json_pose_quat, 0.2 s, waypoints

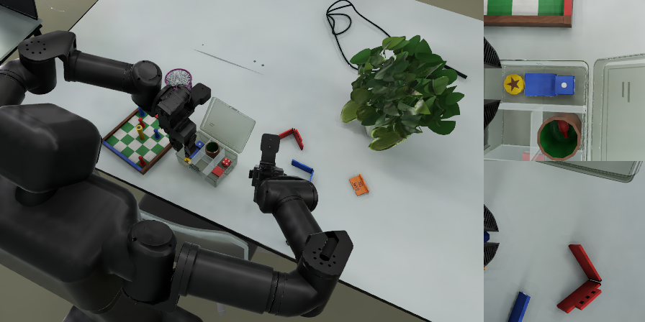R 475 -266 53, 60 21 -77, 33 -94 -1, 10. L 412 -14 75, 0 0 -100, -17 -98 0, 30. Camera -166 -492 1236, 46 23 -86, 44 -90 0
{"right": {"position": [0.475, -0.266, 0.053], "rotation": [0.059, -0.928, -0.156, -0.334], "gripper": 0.010}, "left": {"position": [0.412, -0.014, 0.075], "rotation": [0.002, -0.996, 0.087, 0.001], "gripper": 0.030}}

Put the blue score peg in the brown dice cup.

{"right": {"position": [0.483, -0.231, 0.110], "rotation": [0.036, -0.942, -0.165, -0.291], "gripper": 0.000}, "left": {"position": [0.414, 0.029, 0.100], "rotation": [-0.008, -0.991, 0.130, -0.028], "gripper": 0.029}}
